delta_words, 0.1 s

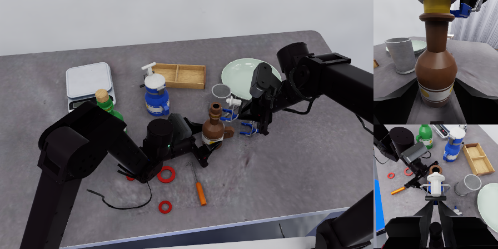R 139 567 460, -61 77 17, 26 -1 97, 10. L 70 680 477, 86 22 47, 48 -1 -88, 62. Camera 717, 0 80 60, 100 0 0

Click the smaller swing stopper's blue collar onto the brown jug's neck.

R left 4 close 10 L close 41
